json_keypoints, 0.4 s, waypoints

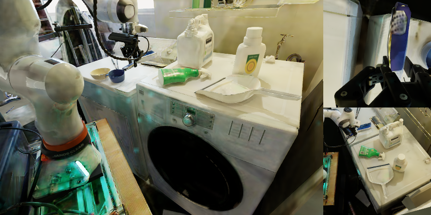R 373 376 147, -7 9 -99, -54 83 12, 31. Camera 100 -475 441, 37 73 -57, 87 -49 -7
{"arm": {"points": [381.7, 365.1, 266.3, 387.1, 355.4, 144.2, 359.5, 397.4, 150.1]}}

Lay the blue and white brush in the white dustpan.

{"arm": {"points": [388.0, 201.8, 332.8, 380.3, 205.5, 212.7, 369.8, 222.3, 215.5]}}
